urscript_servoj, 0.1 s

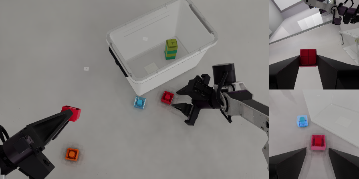R joints 6 115 60 -6 -37 -48, 405 -140 33, 30 65 -70, 90 -43 -1, 46. L joints -4 56 27 53 54 91, 256 131 362, 48 -84 24, 42 -2 -91, 31. Camera 49 11 946, 40 -2 -92, -5 -100 0
servoj([0.1028, 2.0098, 1.0508, -0.1001, -0.6486, -0.8362]) # right
rq_move(124) # right
servoj([-0.0636, 0.9809, 0.4751, 0.9173, 0.9493, 1.5896]) # left
rq_move(165) # left

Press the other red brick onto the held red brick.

servoj([0.1368, 2.0853, 1.0935, -0.0676, -0.6369, -0.8171]) # right
rq_move(122) # right
rq_move(255) # left
